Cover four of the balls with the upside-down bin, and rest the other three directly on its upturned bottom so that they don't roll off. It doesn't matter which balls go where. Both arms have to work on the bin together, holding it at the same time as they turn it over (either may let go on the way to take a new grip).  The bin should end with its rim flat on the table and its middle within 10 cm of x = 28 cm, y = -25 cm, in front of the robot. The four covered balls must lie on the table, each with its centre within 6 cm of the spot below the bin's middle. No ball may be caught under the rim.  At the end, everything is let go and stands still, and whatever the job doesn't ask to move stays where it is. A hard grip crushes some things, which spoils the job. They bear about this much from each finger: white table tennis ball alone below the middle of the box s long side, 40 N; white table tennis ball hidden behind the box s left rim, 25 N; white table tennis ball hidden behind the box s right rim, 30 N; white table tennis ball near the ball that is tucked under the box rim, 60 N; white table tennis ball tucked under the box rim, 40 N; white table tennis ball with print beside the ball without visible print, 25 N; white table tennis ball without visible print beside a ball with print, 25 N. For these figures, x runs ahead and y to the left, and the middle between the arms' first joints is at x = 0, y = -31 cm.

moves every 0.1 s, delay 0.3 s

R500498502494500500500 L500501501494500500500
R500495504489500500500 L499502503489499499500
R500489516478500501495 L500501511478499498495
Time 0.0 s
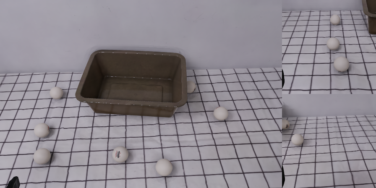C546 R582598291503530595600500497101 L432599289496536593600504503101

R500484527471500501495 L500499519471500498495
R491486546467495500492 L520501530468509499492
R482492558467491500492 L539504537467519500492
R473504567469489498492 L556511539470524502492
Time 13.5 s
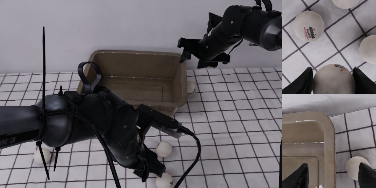C546 R534610382472584546593536492049 L497623307514598514583496445039

R503496504
R503498503
R503499502
R502499502
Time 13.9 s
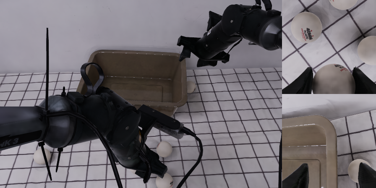C546 R533609383471583547593537492049 L498623307514598514583496445039

hold
hold
hold
hold
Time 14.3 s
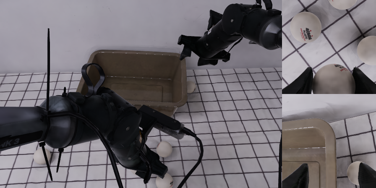C546 R534608383472583548593536491049 L498623307514598514583496445039

L500501500499493499500
L500501501498487498500
L500502501495473495500
L501502501494462493500
L501502501493454492500
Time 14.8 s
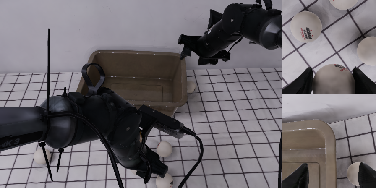C546 R534608384472583549593536491049 L498623307514598514585495448039

L500503502492451492500
L500503501492450492500
L500503501492450492500
L502513503493460494500
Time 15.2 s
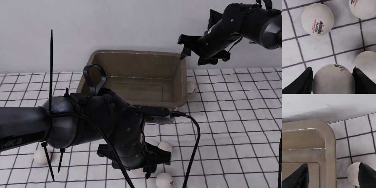C546 R534608384472583548593536491049 L498624307514598514598487488039

L504523504495471495500
L504529505497485497500
L504529504499493499500
L501524502
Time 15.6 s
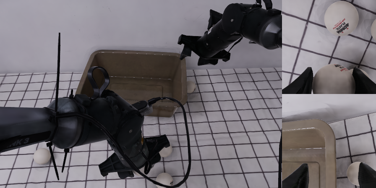C546 R534608384472583548593536491049 L499626308514598514590481539039

L499519500
L498512498499500501506
L497507497499500501506
L496504496499500501508
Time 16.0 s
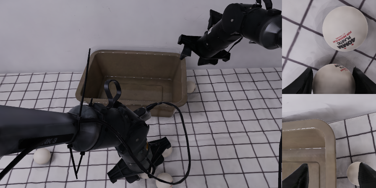C546 R534608384472583548593536491049 L501635310515598515586480548039

L496503496499500501505
R498499489501498500500 L496502496
R496498479500496499500 L495501496
R491497457501490496500 L494489495
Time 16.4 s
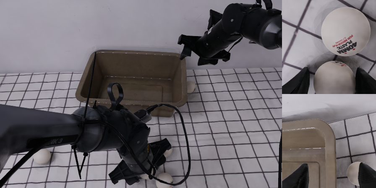C546 R534608384472583548593536491049 L501636310515598515585480548046

R484492442502485494500 L494476494
R479493430503479492500 L485457506502503500500
R477496426503476492500 L476444519505505500500
R479500424502474491500 L467444540508508499500
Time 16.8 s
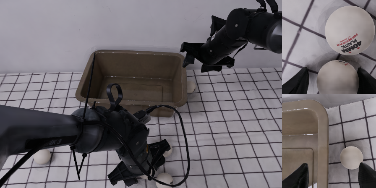C546 R535610377473585545594533493049 L501636310514598514586480548048

R480503424502474490500 L462449555510510499500
R481506424502473489505 L459459563511511498500
R482509424502472489505 L458466565512512498500
R483512425502470488500 L459472567512513498500
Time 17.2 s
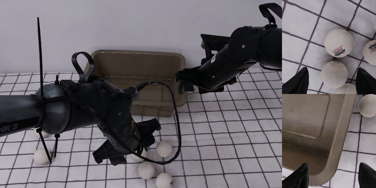C546 R529608352471588538596524517049 L495622315516597518588478543048

R484514425502470488500 L459478568511513499500
R484517427502471488500 L459484569511513499500
R484520429502472488500 L459486569511512498500
R487521450502480492500 L460489570511512498500
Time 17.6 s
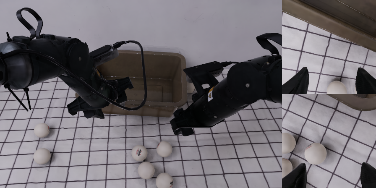C546 R523611323472592527586512549053 L480609340522593531592470526048

R490520471502488496500 L461490570511512498500
R494512488502495499500 L463493570511513498500
R497507495 L464496569510512498500
R499505497 L476502553507509498500
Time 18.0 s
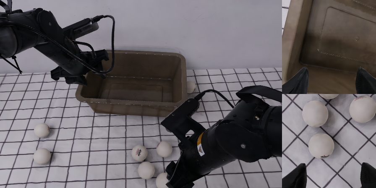C546 R518617302477595520569501573053 L466606365528588539593466510048

R500504498 L487507535505507498500
R499504497 L496505516502504498500
R499504497 L500499506501503499500
R500504498 L502494501
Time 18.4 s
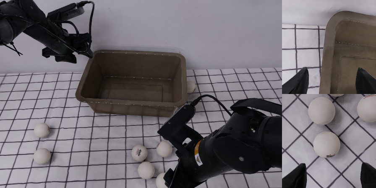C546 R517619301477595521567500574053 L455608387533583545593464497048

R500502499 L502492500
L502493500
L501494499
L501495499
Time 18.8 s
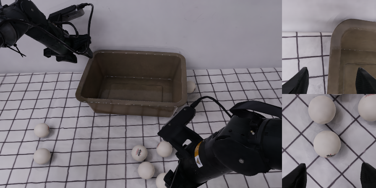C546 R517620300477595521567500574053 L455610390535583544593464495048

L501496500
L500496500
L500496500
L499498500
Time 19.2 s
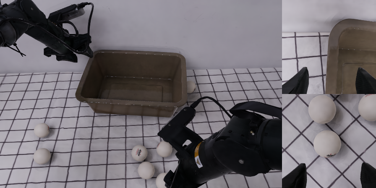C546 R517620300477595521567500574053 L455610390536582544593463494048

hold
hold
hold
hold
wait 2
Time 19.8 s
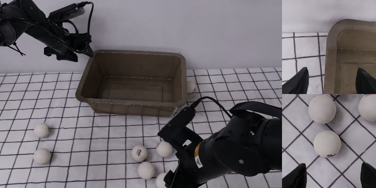C546 R517620300477595521567500574053 L456609390536582544593463493048

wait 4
R491516503
R481531507
R480537509
R484534511
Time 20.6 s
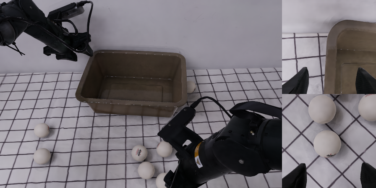C546 R517620300477595521567500574053 L455609390536582544593463493048

R488523511
R490515510
R493506507501500502495
R494500505501500502495
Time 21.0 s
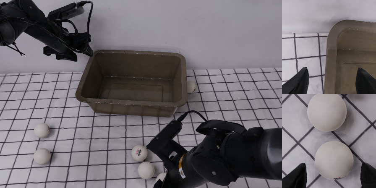C546 R513633301478596520567500575053 L455609390536582544593463493048

R496497504501500502492
R497496504501500501492
R497496504501500501492
R497496504501500501494
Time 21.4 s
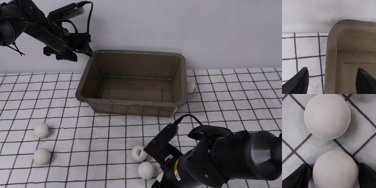C546 R511637302478595520566500575048 L455609390536582544593463493048

R499497502
R500497501
R503489499
R505481497
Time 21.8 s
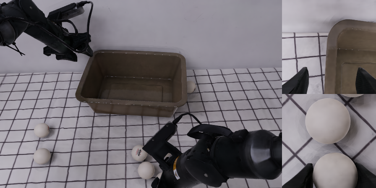C546 R511636303477595521566500575039 L455609390536582544593463493048

R512468505496503496500
R518459514492506492500
R517469516492506492500
R514483512493504493500
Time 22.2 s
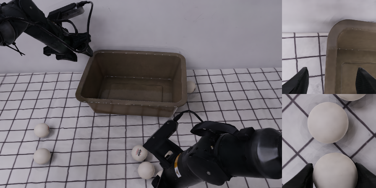C546 R511632303476595521566500575039 L455609390536582544593463493048

R509495505496502496500
R506501500497501497500
R504503497498500498500
R503503497
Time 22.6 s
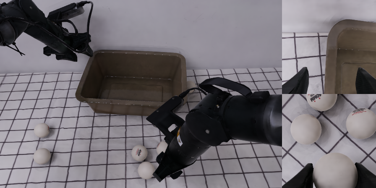C546 R515623309484597516571500571039 L455609390536582544593463493048

R502502498
R502502498
R502502498
R501501499
hold
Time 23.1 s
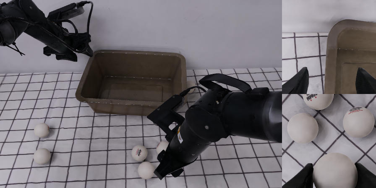C546 R515623309485598515571500571039 L455609390536582544593463493048

hold
hold
hold
R499513502
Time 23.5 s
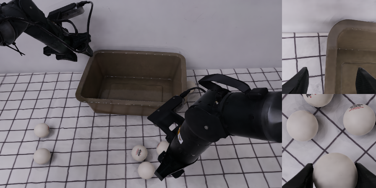C546 R516623309486598514571500571039 L455609390536582544593463493048

R497526503
R495532505
R495532504
R496524503
R497518503
R498510502501501501506
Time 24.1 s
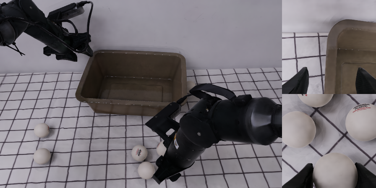C546 R515630310487598513571500571039 L455609390536582544593463493048

R500505501501501501506
R501502500500501500507
hold
R501501499
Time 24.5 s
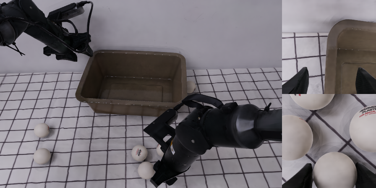C546 R514636311486598513571500571043 L455609390536582544593463493048

R501499499
R503488497
R505476495
R509453504501505503500
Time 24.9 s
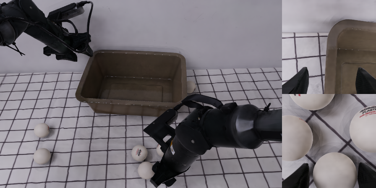C546 R514636311486598514571500571048 L455609390536582544593463493048

R513436514502510505500
R517433535503517509500
R519437550504522512500
R521450563504526514500
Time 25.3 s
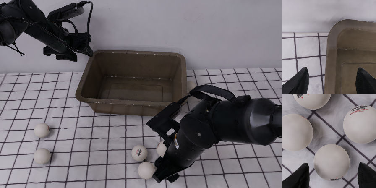C546 R515630311486598514571500570048 L455609390536582544593463493048

R522460569504527515500
R522471574504528515500
R522481575504528515500
R521489577504528515500
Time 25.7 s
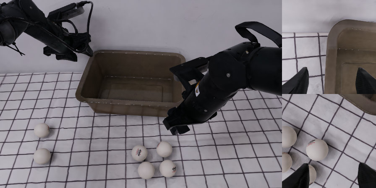C546 R522608329478594524587508549048 L455609390536582544593463493048

R519493580505528516500
R517498582506527515500
R516503582506527515500
R509508563505519511500
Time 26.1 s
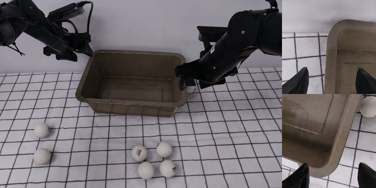C546 R529603351474590534595519523048 L455609390536582544593463493048

R503512545503512508500
R498506524503505504500
R496499512502502502500
R497493506503501501500
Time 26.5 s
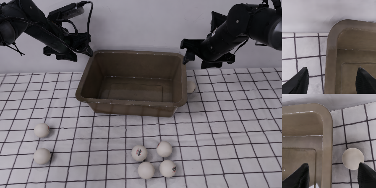C546 R535608379473584547594534494048 L455609390536582544593463493048

R498491504503501501500
R498493503
R498493503
R498493502
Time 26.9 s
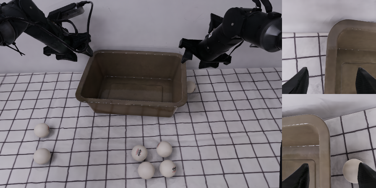C546 R535610382473584548593535491048 L455609390536582544593463493048

R498494501
R498495501
R499496501
R500497500
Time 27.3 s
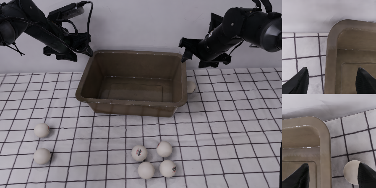C546 R535610383473583548593536490048 L455609390536582544593463493048

R500498500
hold
hold
hold
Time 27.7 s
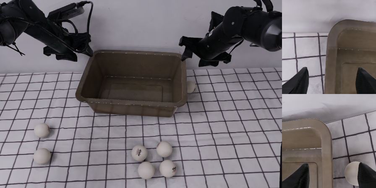C546 R535609383473583549593537490048 L455609390536582544593463493048

hold
R493512504498499500500 L504511504498501500500
R485523509496498500500 L507523508496502500500
R483533514496498500490 L512532513496502500490
R485543513495499500490 L516539513496501500490
R491538509495500499487 L515534509497501500486
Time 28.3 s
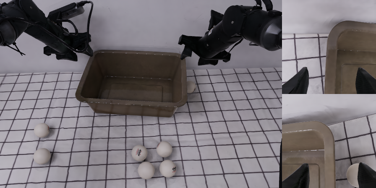C546 R534609385472582550592537491048 L455609391536582545593463493048

R494529507496500499491 L514525507498501500491
R498518503497500500488 L510514505499501501487
R500511500498500500491 L506506503499500501491
R500508498498500499474 L504504500499500501474
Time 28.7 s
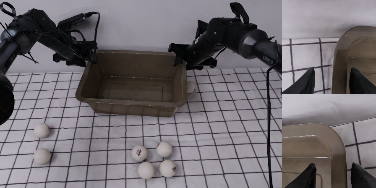C546 R528619389471583548592537492032 L458620395537583542592462493033

R500508498498500499477 L504504498498500500477
R500508498498500500487 L503505498498501501487
R501507498498500500487 L503506498498501501487
R501507498498500499487 L502506498498500500487
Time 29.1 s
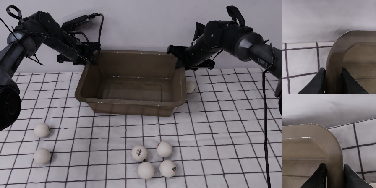C546 R528621390471583548592537491014 L460621396537583543592462493014

R500499492499500500490 L502498492499500501490
R500492486 L502491486501500501490
R501479488505500500490 L501478488506500501490
R500466494511500500490 L501465495512501500490
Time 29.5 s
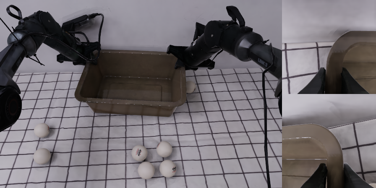C546 R528621390471583548592537491013 L460621397537583543592463493013

R499456498520500500490 L501454499521501500490
R500449499526499499490 L501447498528500500490
R502448503532498499490 L498449500534495515490
R502450507535497498490 L492459502531490526490
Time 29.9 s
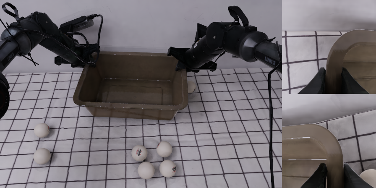C546 R528618386472582550593536493013 L460618391536582545593463493013

R501463507525498499490 L497463505529490526490
R501462506527496499490 L500464503531493513490
R502457504532495500490 L502464499536498502490
R501457499538494500490 L505466494539507489490
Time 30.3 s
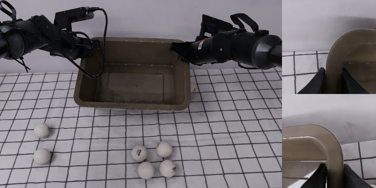C546 R529607386473567569594535503014 L460607390525571566596476490014

R503458495541494500490 L508466490539514480490
R503464489539496501490 L510472483537513483490
R502470483537496502490 L508476478535508490490
R501481481531497501490 L502486479530501496490
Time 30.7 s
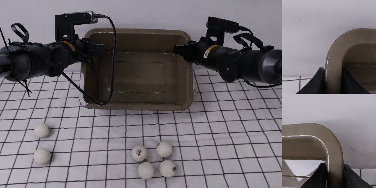C546 R530602387470545584594531517014 L461600389515548587599488490015

R500492480525498502490 L500496480525499499490
R500498486516499502490 L500501487516498500490
R499500492510499502490 L500503493510498500490
R499501496504499501490 L499502497505499500490
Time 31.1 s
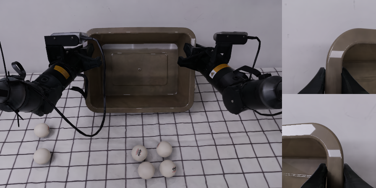C546 R532597383465510593592521532013 L463596382530510595594482472013

R499501496 L499501498
R499501497
R499502497 L499501499500499501490
R499502497 L500502499499500502514
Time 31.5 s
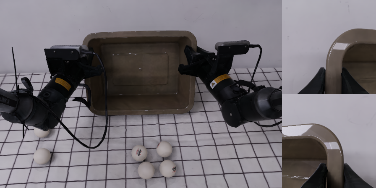C546 R532596381465499594592518535013 L463597380529500596594484471013

R499501497 L500502499498500502514
R499502497 L500505498488502504520
R499501498 L500507498478505506511
L498509498464498512505
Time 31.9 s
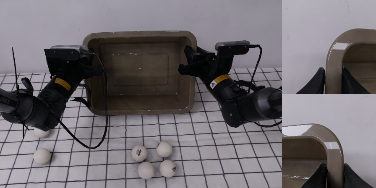C546 R532596381465499594592518535013 L463597380529500596594484471020

L495504499470495511500
L489503499466488515500
L494501497474490511500
L496505492463493511500
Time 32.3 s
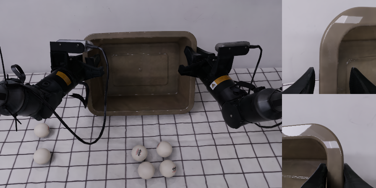C546 R531596380464498593592518535013 L464602379530528591595486473035

L497506490456495509500
L498503489462497506500
L500506486466513501500
L501505488477516497500
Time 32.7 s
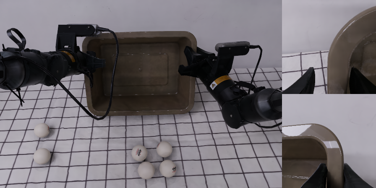C546 R531596380464498593592518535013 L462604378515557581599494486035

L504503489475529492500
L501499492480521493493
L499497492484515497493
L498496493490506499500
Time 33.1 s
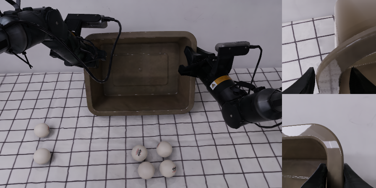C546 R531596380464498593592518535013 L463606376517584551598492480035

L498496495495502500500
L498495497
L497495499
L497495499
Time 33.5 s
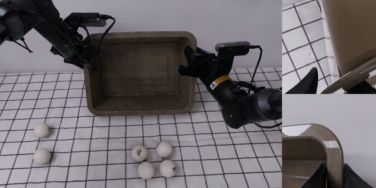C546 R531596380464498593592518535013 L464607374529591530592482464029

L497494499
L497495500
L497496500
L497498501
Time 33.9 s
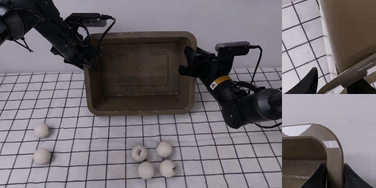C546 R531596380464498593592518535013 L464607373530591528591481464029

L498499500
hold
hold
hold
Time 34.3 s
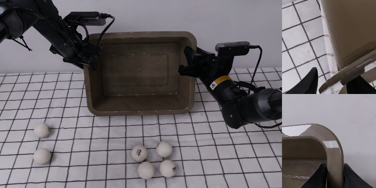C546 R531596380464498593592518535013 L463606373530591528591481464029

L500499500500500500471
L500499500499500500471
L500499500500500500486
L501499500500500500488
R501501500499500499514 L501500501501500499488
